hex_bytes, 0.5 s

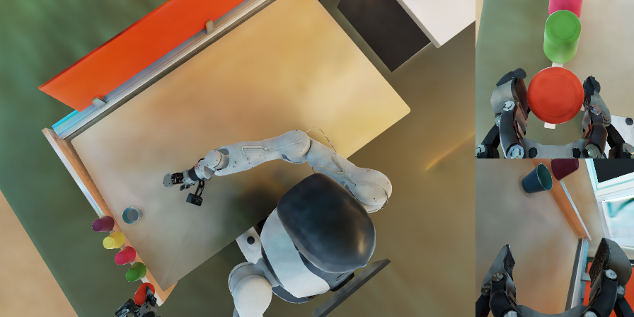R -282 1236 28, -83 39 -40, -50 -83 24, 99. L -410 1273 -428, -50 70 51, 72 0 70, 66. Camera 1454, 0 99 12, 100 0 0

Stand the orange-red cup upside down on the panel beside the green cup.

8088028038008008002B97357FA8C6800800800C9C
